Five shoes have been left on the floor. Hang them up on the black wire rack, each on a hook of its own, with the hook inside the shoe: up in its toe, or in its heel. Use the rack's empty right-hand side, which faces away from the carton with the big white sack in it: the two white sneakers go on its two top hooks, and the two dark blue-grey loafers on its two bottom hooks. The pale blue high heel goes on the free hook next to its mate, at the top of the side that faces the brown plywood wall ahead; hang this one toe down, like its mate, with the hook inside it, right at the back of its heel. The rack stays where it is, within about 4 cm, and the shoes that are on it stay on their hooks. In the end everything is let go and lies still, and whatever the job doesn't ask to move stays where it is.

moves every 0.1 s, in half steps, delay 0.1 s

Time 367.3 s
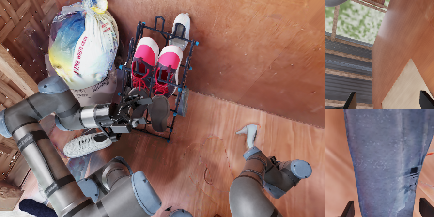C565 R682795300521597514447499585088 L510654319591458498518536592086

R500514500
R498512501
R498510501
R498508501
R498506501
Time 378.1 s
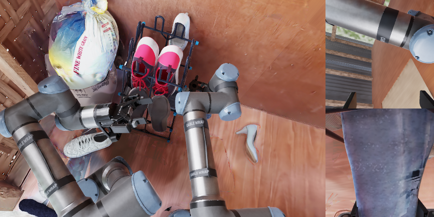C565 R566740356489599494534509594071 L510654319591458498518536592086

R459510521518502511490
R462516524526502514490
R470518520526502514490
R471524519533502514490
R472526521536502517490
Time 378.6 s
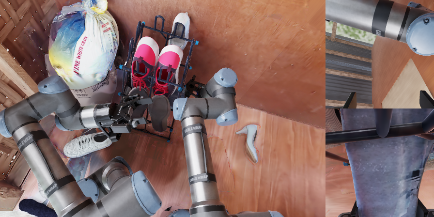C565 R560741359483598505534502594071 L510654319591458498518536592086

R474528520538502516490
R473530519532500518490
R474534516527500521490
R476532515522500521490
R477536513515500524490
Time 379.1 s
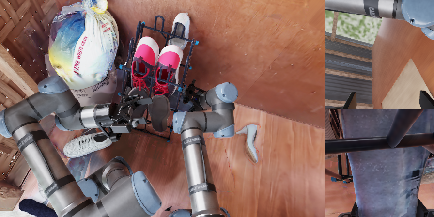C565 R556745362474594522535488593071 L510654319591458498518536592086

R478538510510498526490
R479540507506498528490
R486544504507500530490
R494546501509500529490
R498546501511502528490
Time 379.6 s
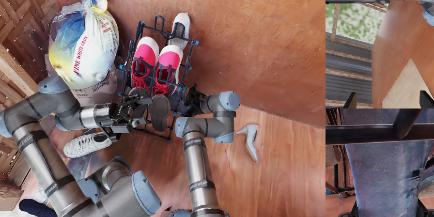C565 R552750364461588527536487592071 L510654319591458498518536592086

R504548498513502529490
R505548496513504529490
R505546496513504529490
R506548495513504529490
R506548495513504529490
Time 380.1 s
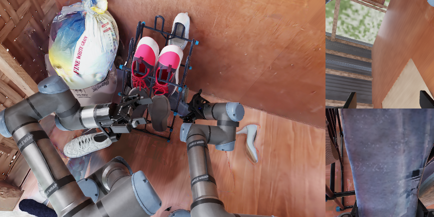C565 R552756364449579533539487591071 L510654319591458498518536592086

R506546495513502529490
R507548497514500527490
R508548499514500527490
R509546500513498525490
R507546501513496525490
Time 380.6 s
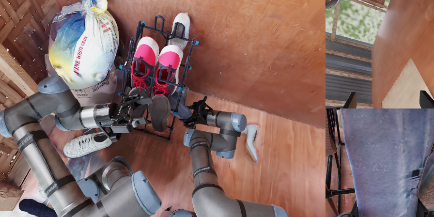C565 R553763364438568539542486590071 L510654319591458498518536592086

R508548503513496525490
R508546503514494522490
R508546503514494522490
R508548503513494523490
R508544503512494521490
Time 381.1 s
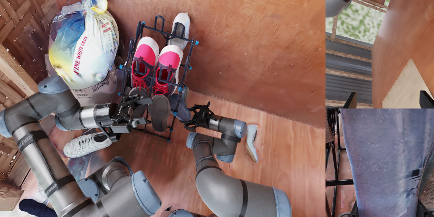C565 R554769365430557542542485590071 L510654319591458498518536592086

R506546499507496521490
R505544498505498520490
R504544494502502519490
R503542492497502519490
R503534492498504514490
